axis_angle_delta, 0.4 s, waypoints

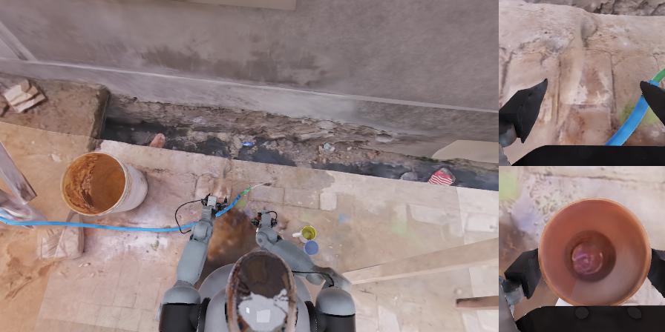R 427 -46 65, 50 0 -86, 0 -100 0, 84. L 533 217 139, 80 -13 -59, -14 -99 2, 92. Camera 75 22 1609, 40 1 -92, 3 -100 0

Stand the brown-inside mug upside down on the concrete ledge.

right position: 0.0 0.1 3.3; rotation: 0.54 -0.81 -0.24 0.2; gripper: 4.3
left position: -1.3 -1.3 1.3; rotation: -0.97 0.23 -0.04 7.3
